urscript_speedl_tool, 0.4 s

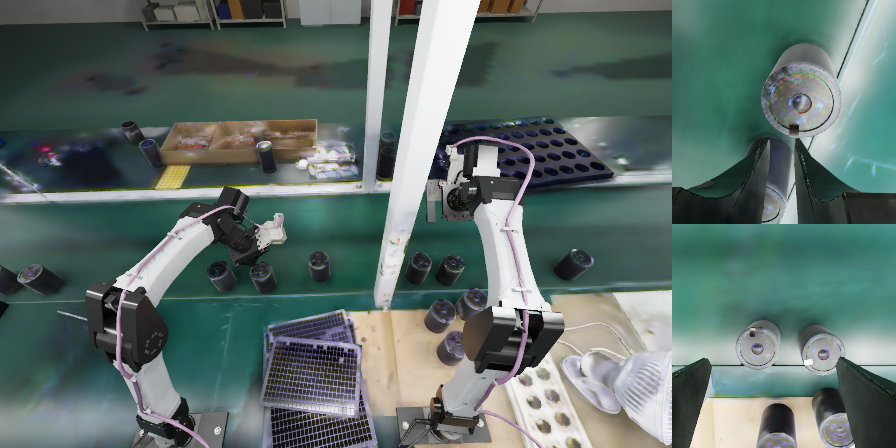R 279 589 496, -1 78 63, 100 0 2, 87. L -248 717 442, 34 92 18, 29 8 -95, 17. Camera 852, -1 78 62, 100 1 0

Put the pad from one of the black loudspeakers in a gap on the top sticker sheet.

speedl(in_tool([0.000, 0.000, 0.000, 0.00, 0.00, 0.00]), a=5) # right
rq_move(0) # right
speedl(in_tool([0.001, -0.001, 0.002, 0.00, 0.00, -0.01]), a=5) # left
rq_move(207) # left
